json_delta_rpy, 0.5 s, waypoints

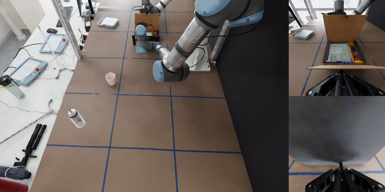R 425 -388 39, 2 66 -75, 100 -3 0, 0. L 432 -133 105, -2 -67 -74, -100 3 0, 0. Camera 372 1111 1020, 2 -57 -82, -100 -3 -1

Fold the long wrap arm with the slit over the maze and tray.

{"right": {"position": {"x": 0.2, "y": -0.1, "z": 0.1}, "rotation": {"roll": 0.0, "pitch": 0.0, "yaw": 0.1}}, "left": {"position": {"x": -0.2, "y": -28.3, "z": -12.3}, "rotation": {"roll": 0.0, "pitch": 0.1, "yaw": 0.1}}}
